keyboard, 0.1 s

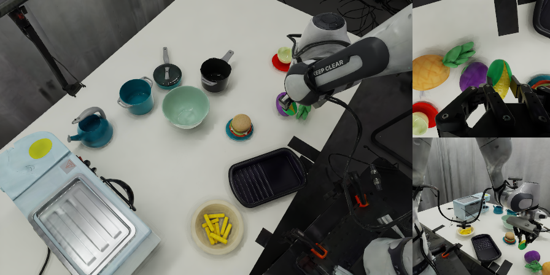R 279 772 519, 2 100 3, -74 4 -67, 34. Camera 890, 0 89 45, 100 0 0

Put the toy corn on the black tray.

> a2 s11 q1 x34
